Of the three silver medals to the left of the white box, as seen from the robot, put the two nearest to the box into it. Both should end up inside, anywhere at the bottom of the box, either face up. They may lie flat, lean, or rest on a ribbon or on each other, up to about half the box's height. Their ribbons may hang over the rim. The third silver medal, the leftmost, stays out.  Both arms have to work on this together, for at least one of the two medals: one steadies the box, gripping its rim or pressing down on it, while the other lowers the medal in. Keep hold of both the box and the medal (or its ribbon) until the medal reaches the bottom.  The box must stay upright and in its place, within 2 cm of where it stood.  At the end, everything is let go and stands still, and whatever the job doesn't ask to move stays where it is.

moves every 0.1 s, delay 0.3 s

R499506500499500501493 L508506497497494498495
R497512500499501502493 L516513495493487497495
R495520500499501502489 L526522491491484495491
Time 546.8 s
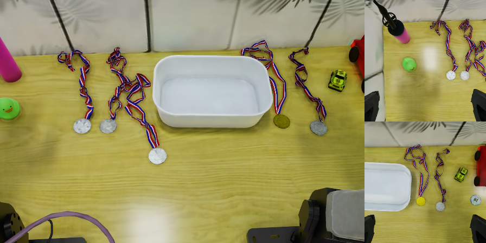C556 R564561348497587550600501505090 L428564340498588547600500505090

R494522501500501502492 L530527487491481495494
R493518503 L527527485492480496500
R492516505503501502493 L527524485493479497494
R493516506504501502493 L526522487495479497494
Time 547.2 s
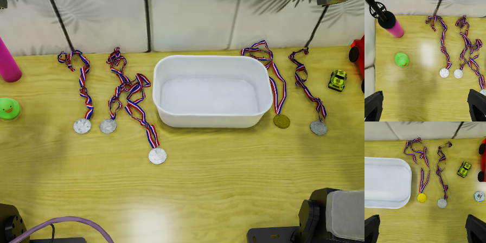C556 R563569346496589545600502505077 L436570339498592540599496514079

R493517506504501502500 L525522488495479497500
R493517505504501502492 L526523488495479497494
R492517506504501502492 L527523489495478497494
R492516506504501502500 L527523490495479497500
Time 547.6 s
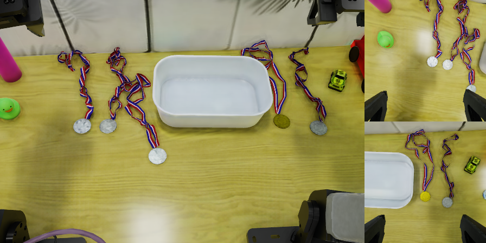C556 R561576346495590543600504504070 L447578334496595530596495528074

R492517506503501502493 L527526491494479497494
R493518506503501502493 L528527492494479497494
R493517506504501502500 L527527491494479498500
R493518506504501502492 L528527491494479498494
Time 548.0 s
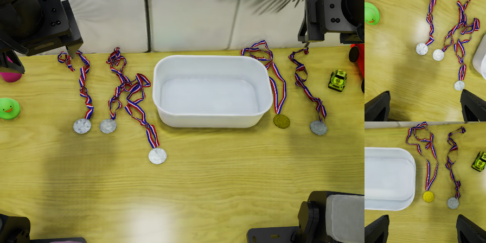C556 R559584345493590542600506504060 L457585330495597523590494542066

R492517506504501502492 L529527490494479498494
R492516507504501502500 L529527490494480498500
R492517507503501502493 L530527489493480497494
R492518507503502502493 L531528488492480496494
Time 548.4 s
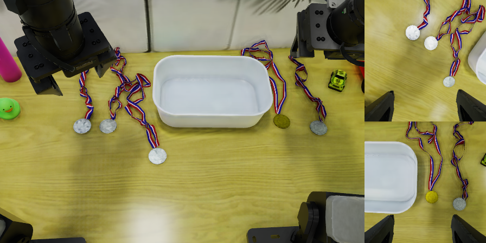C556 R558592345492591541600507503050 L468594328495599516583496556057

R492518507503502502500 L531527488492481496500
R493520508503502502492 L531531487491481496500
R493520509503501503492 L530533487491481496500
R494520509503501503500 L528534486491482496500
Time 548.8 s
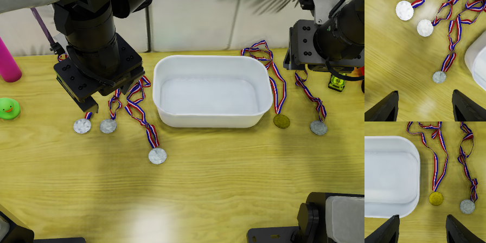C556 R555599345491591540600509502043 L478602325496599509573497569052

R493521510502501502500 L524537488494487497500
R491521511502500502500 L520539490496491498500
R491520512502500502500 L515539492497494499500
R494514510503501502500 L511528495498496499500
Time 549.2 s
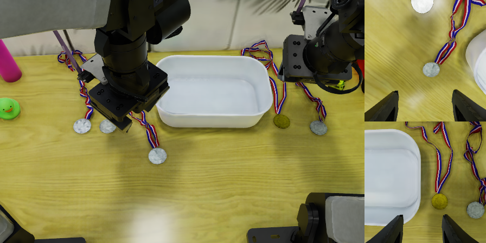C556 R555607346491591540599510500036 L487612322498600502562500579052

R495511510503501502500 L507524497499497499500
R496509510503500501500 L504521497
R495510510 L501523495
R495509508 L500521494
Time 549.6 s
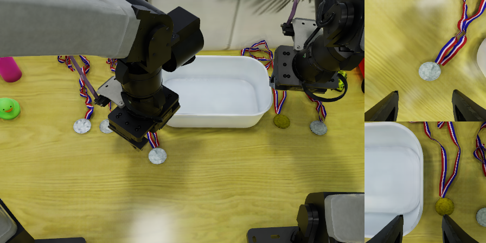C556 R553612347490591540599511500036 L491622321499600501559499581052

R496507507 L501518495
R496506506 L500515495
R497507505 L499514494
R497507504 L498513493497500501500
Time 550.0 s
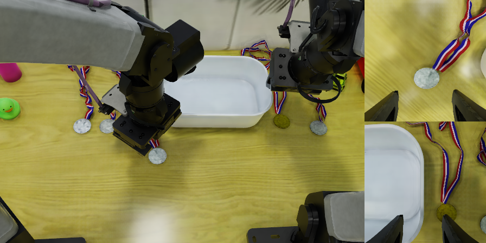C556 R552615349489591541599511501036 L491627322500600502558498582052

R497507504 L498513492497500502500
R497506504 L498512492497500502500
R497504503 L498510492496500502500
R497503502 L497507492496500502500
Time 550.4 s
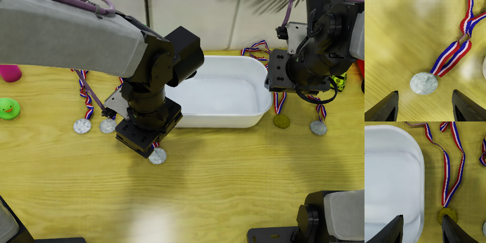C556 R552617350489590541599511501036 L492630322501600503558497582052

R497502502 L496506492496500502500
R497502501 L496505492497500502500
R498502501 L496505492497500502500
R498502501 L495505491496500502500
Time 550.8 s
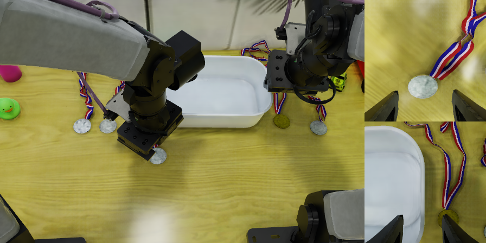C556 R552617350489590542599512501036 L492632322501600503558497581052

R498502501 L495504491496500502500
R498502501 L495504491496500502500
R498503501 L495504491496500503500
R498503501 L495504491496500503500
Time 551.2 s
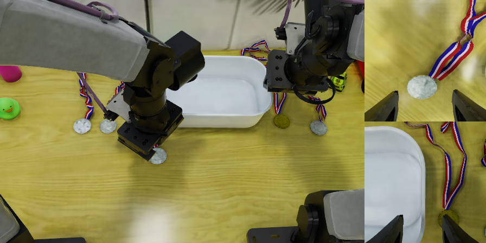C556 R552617350489590542599512501036 L492632322501600503558497581052

R499502500 L495504491496500502500
L495504491496500502500
L495504491496500502500
L495504492496500503500
L495503492496500503500
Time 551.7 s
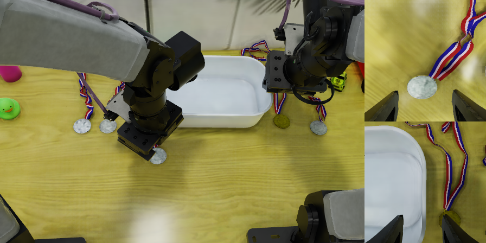C556 R551618351489590542599512501036 L492632322501600503558497581052

L495503492496500502500
L496503492496500502500
L496503492496500502500
L495503492496500502500
L495503492496500503500
L495503492496500503500
L495503492496500503500
L495503492496500502500
L496503492496500502500
L496503492496500502500
L495503492497500503500
R499505504 L499507491497500503500
R499510507500501500500 L502510490497500503500
R498515510500501500494 L504514490497500502500
R499515510501501500494 L504514492497499501500
R499509509 L502511494
R500506509 L500509495
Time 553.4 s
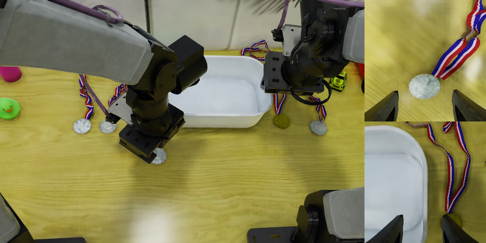C556 R551620351489591541599512501034 L493634321500600501559499581052

R499505509 L499508495
R499508508 L498509494
R499508507500501500500 L497509494
R499508506500502500494 L497510493
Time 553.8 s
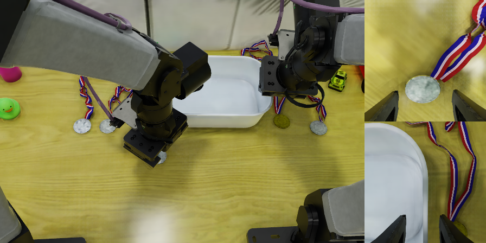C556 R550623354489590542599512500031 L494636321501600502558498581052

R500507507501502500494 L497510494
R500504506 L497508494
R501503504 L497508494
R501501502 L497507494
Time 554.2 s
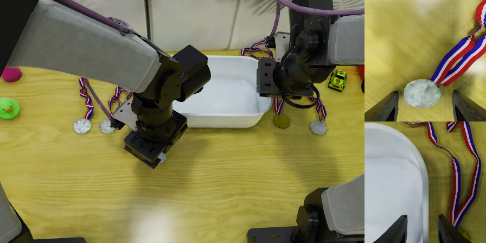C556 R550626355489590541599512500025 L494638321500600501558499582052

L497507493
L497507493498500502500
L497507493
L497507493
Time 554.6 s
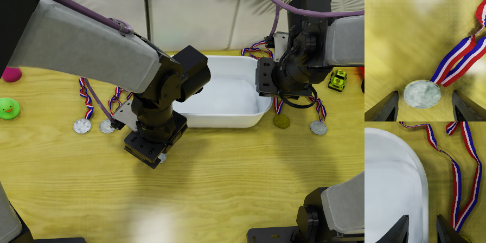C556 R550627356489590543599513499025 L494638321500600501558499582052

L497507493498500502500
L497508493497500502500
R500501501500500500487 L497507492497500502484
R500501501500500500487 L496506491497500502484
R500501501500500500481 L497506492498500501460
R500500501500500500487 L498506493499500501463
L498506494499500501465
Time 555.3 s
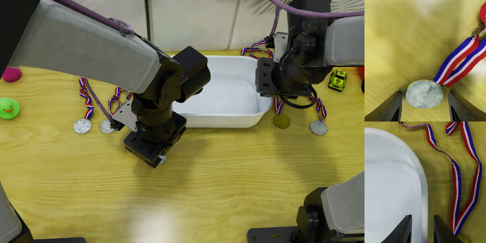C556 R550627356489590542599512499013 L494638320500600501558500581037

L498506494498500501465
L498506494498500501465
L498506493
L498506494
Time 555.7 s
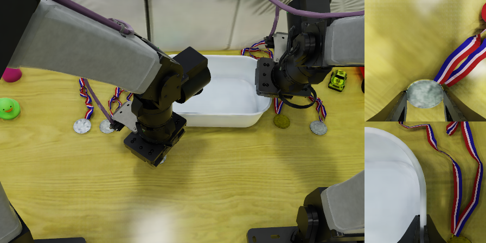C556 R550627356489590543599513499002 L494638320500600501558500582035

L498506494
L498506494
L497506494
L498506494
L498506494
L497506494
L498506494
L497498494501500502490
L497490494504500503490
L498474495507507504490
L497459497509514504490
L494448500510524504490
L494444502511532505490
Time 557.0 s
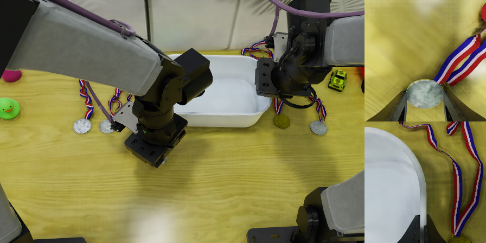C556 R550627356489590543599513499002 L495636319499600503560498580035

L493445502511538506490
L492447502511542506490
L494450508509543505490
L497451513507544505490
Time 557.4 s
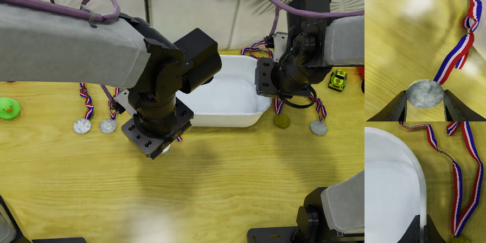C556 R550627356489590543599513499002 L496620320503599514577489563035

L503457523504545505490
L506463531502545504490
L510477536500546504490
L512490536499548504490
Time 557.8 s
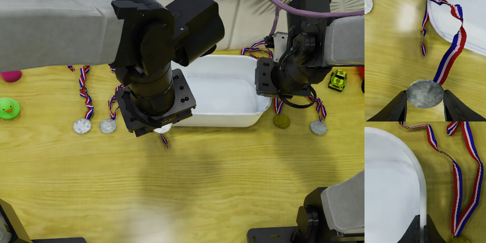C556 R550627356489590543599513499002 L497605323508598521595487526035

L514500536499548503490
L516504538499548501490
L517513536499548500490
L517520533499548500490
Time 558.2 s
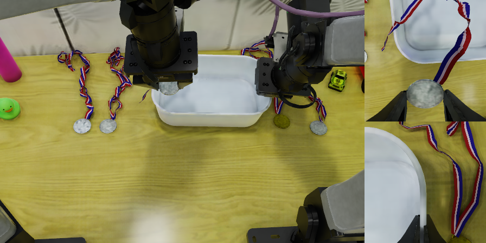C556 R550627356489590543599513499002 L500600337512598517599490487035

L513531524498548502490
L511536518497548504490
L507540511497540506490
L504542506497531508490
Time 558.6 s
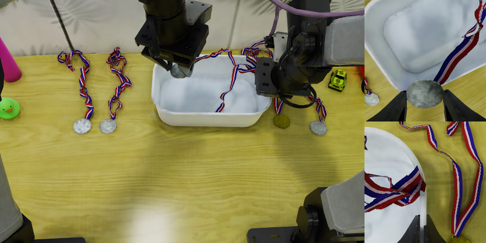C556 R550627356489590543599513499002 L505607349515599507584491447035

L501541502497520509490
L501539504499512509490
L501534505500507510490
L502529505501505510490
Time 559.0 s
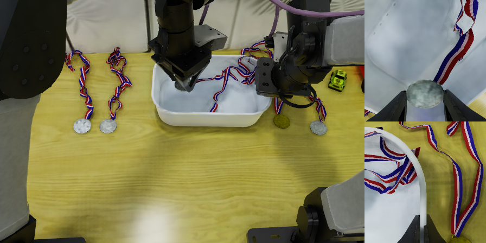C556 R550627356489590543599513499002 L505622351508600496564492424035

L503522505501504509490
L502516505501503507490
L501512505501502504490
L500510503
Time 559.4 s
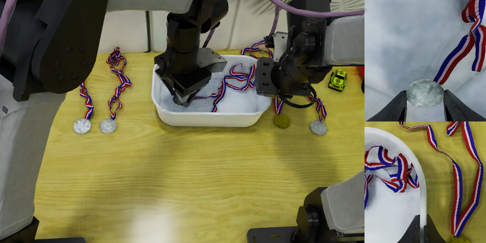C556 R550627356489590543599513499002 L505633351498600494561497421035

L500510502
L501510501
L500512500
L499513499
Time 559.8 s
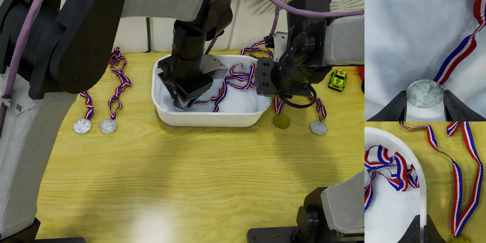C556 R550627356489590543599513499002 L505635352495600495560499420035

L499512498
L498510498
L498508498
L498508497
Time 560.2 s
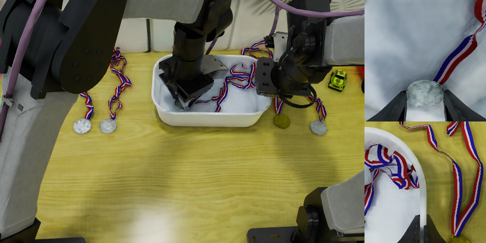C556 R550627356489590543599513499002 L506637352496600496560499420035

L498508497
L498508497
L498508497
L498508497
L498508497
L498508497
L498508497
L498508497
L498507497
L498508497
L498508497499500502514
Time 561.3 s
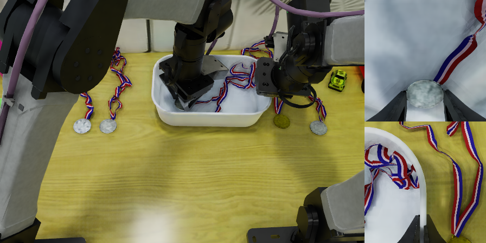C556 R550627356489590543599513499002 L506637352495600496560500420035

L498508497499500502512
L498507497499500502511
L496507499
L496507499
L496507499
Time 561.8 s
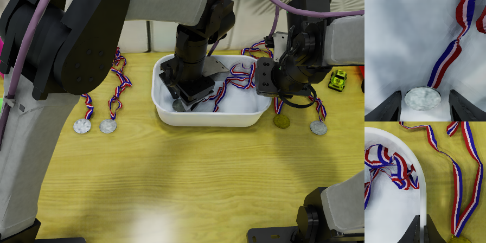C556 R550627356489590543599513499002 L506637352494600496559500419046

L496496499
L496486499
L496465499499495500500
L496445499500490500500
L489430498501485498500
L481422495503482497500
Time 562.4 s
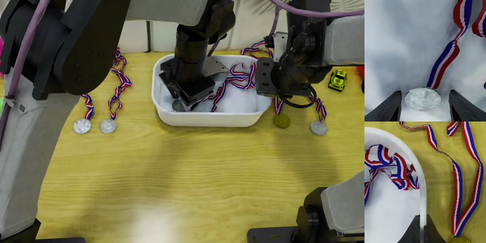C556 R550627356489590543599513499002 L506636351493600495559500419046

L467431489503481497500
L458445487503481497500
L455463485502483498500
L455476484501485498500
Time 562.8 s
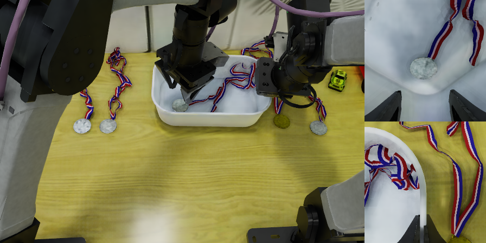C556 R550627356489590543599513499002 L503621351494600496568501427046

L458481487502485497500
L461482489504486496500
L462484492506486496505
L463488493507486495505
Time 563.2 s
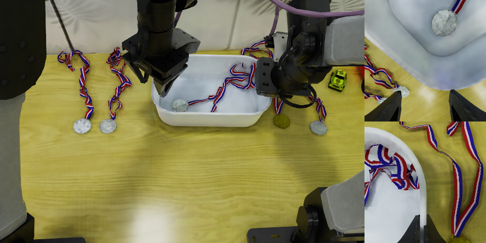C556 R550627356489590543599513499002 L488616344493599493578501438046

L465491494507486495500
L469501496507486495500
L475509499507486495500
L480514500507487496500
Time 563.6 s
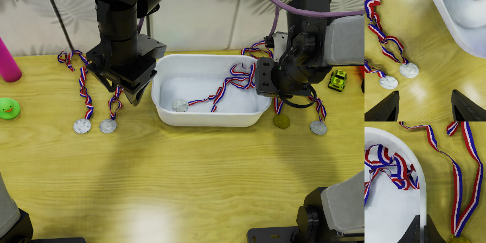C556 R550627356489590543599513499002 L474617339494600493586501448050

L489506505507490496500
L496504509508492495500
L501502512509493495500
L501504509507493496500
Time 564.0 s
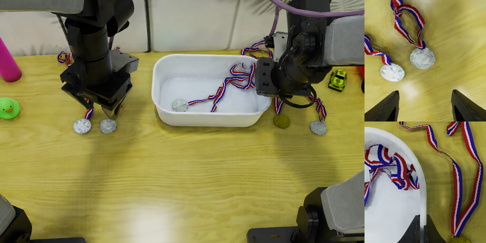C556 R550627356489590543599513499002 L465625335495599491591501458050

L501503509506494496500
L501501509506494496500
L500502507505494496500
L500502506504494497500
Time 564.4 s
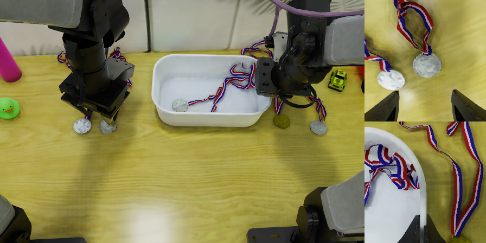C556 R550627356489590543599513499002 L465628336496600495592502461050

L500502506503495497500
L501502506503495497500
L500502505502495497500
L500499504502495497500
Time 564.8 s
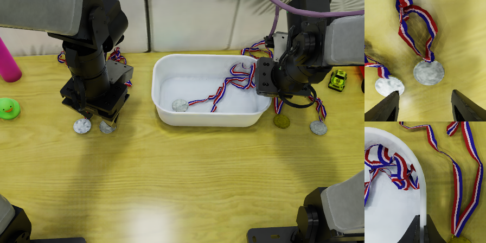C556 R550627356489590543599513499002 L465631337497600497593502463050

L500496505502496497500
L501495504502496497500
L501494503502497497500
L501494503501497497500
